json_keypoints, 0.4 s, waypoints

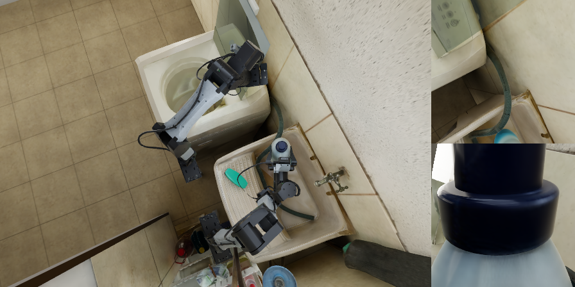R 396 60 328, 43 90 -1, 88 -41 25, 75. L 347 327 511, 57 20 -79, 79 -41 47, 97. Camera 80 9 1233, 8 19 -98, 93 -37 0
{"right": {"points": [344.2, -48.3, 328.6, 353.8, 79.8, 315.9, 437.2, 40.5, 339.8]}, "left": {"points": [277.8, 302.5, 606.1, 392.7, 302.7, 538.1, 300.6, 350.3, 483.5]}}

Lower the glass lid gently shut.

{"right": {"points": [344.2, -48.3, 328.8, 369.2, 72.5, 320.5, 421.8, 47.7, 335.6]}, "left": {"points": [290.3, 423.9, 615.8, 407.2, 481.9, 586.4, 322.6, 490.4, 504.4]}}
